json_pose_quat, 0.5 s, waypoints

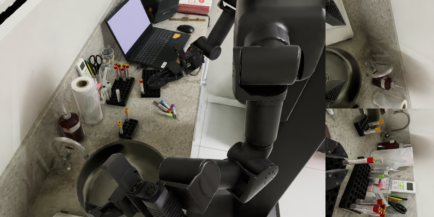R 373 -181 54, 75 59 -29, 60 -80 -5, 23. L 376 442 241, 76 -31 -58, -38 -92 -1, 103. Camera 145 741 932, 12 -66 -74, -98 -18 0
{"right": {"position": [0.373, -0.181, 0.054], "rotation": [0.210, -0.766, -0.241, -0.557], "gripper": 0.023}, "left": {"position": [0.376, 0.442, 0.241], "rotation": [0.086, 0.871, -0.175, 0.451], "gripper": 0.103}}

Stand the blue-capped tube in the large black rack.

{"right": {"position": [0.340, -0.165, 0.072], "rotation": [0.192, -0.856, -0.110, -0.467], "gripper": 0.024}}
